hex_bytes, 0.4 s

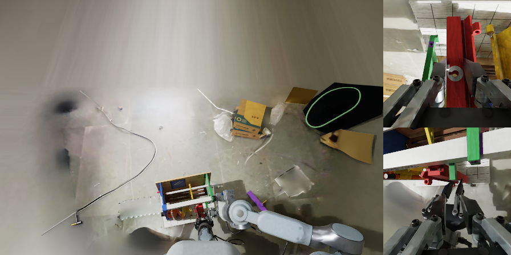R 66 1317 284, -36 91 20, 93 33 18, 21. L 35 1446 300, -4 76 65, -98 8 -16, 22. Camera 1564, -1 87 50, 100 2 0

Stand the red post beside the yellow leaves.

7FE7FF8008007FE7FDCCB7858538437A276982AFFF
